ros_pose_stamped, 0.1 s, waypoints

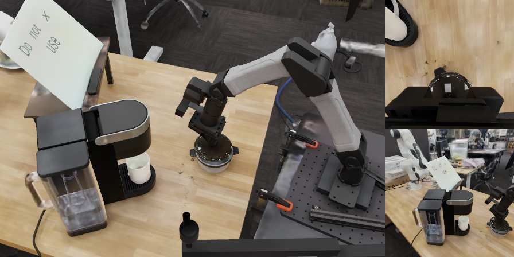R 411 43 98, 24 2 -97, 11 -99 0, 22. Camera 79 785 1050, 33 -59 -74, -87 -48 0
pose: {position: {x: 0.4109, y: 0.0426, z: 0.0976}, orientation: {x: -0.991, y: -0.054, z: -0.119, w: 0.004}}
gripper: {position: 0.0222}

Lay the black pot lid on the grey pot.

pose: {position: {x: 0.4064, y: 0.0406, z: 0.0842}, orientation: {x: -0.993, y: -0.054, z: -0.102, w: 0.005}}
gripper: {position: 0.0055}
